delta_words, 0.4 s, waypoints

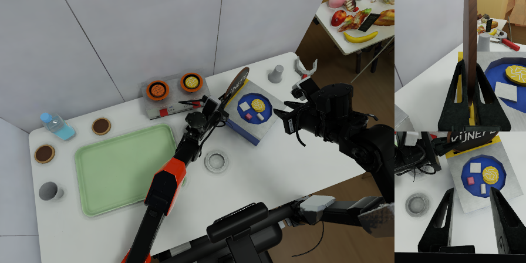R 238 592 297, -41 65 64, 85 1 53, 35. L 109 770 436, 63 -7 77, 77 0 -64, 5. Camera 903, 0 93 36, 100 0 0

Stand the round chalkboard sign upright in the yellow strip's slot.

R near 1 tipaway 0 open 1 L down 12 tipaway 0 close 5
